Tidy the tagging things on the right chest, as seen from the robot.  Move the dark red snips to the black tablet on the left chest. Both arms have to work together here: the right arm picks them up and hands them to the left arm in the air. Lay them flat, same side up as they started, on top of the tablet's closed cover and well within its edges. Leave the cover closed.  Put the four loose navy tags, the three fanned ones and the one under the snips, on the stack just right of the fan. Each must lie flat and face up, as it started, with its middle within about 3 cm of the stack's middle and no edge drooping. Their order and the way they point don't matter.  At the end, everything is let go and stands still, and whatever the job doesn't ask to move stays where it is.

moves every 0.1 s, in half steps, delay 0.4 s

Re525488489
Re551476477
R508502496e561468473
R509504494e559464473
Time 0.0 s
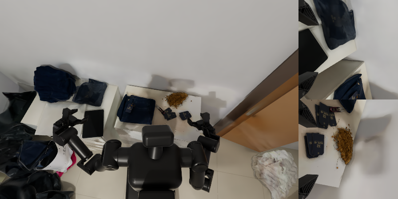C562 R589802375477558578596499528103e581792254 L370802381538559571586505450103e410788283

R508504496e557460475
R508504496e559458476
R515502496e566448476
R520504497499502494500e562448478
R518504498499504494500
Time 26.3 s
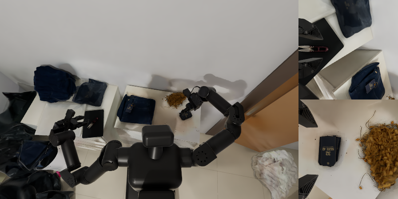C562 R582813382500600500591500542103e622722328 L374807368539575554581500441046e396773263

hold
hold
hold
hold
hold
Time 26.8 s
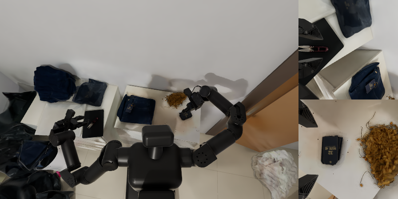C562 R583810382500600500591500542103e622719327 L374807368539575554581500441046e396773263

hold
hold
hold
hold
hold
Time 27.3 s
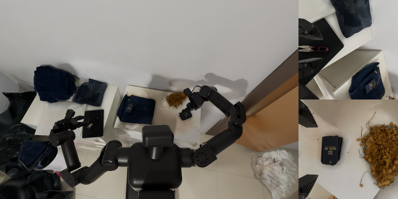C562 R583811382500600500591500542103e622719327 L374807368539575554581500441046e396773263

hold
hold
hold
hold
hold
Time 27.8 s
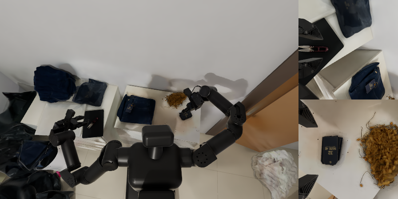C562 R583811382500600500591500542103e622719328 L374807368539575554581500441046e396773263

done
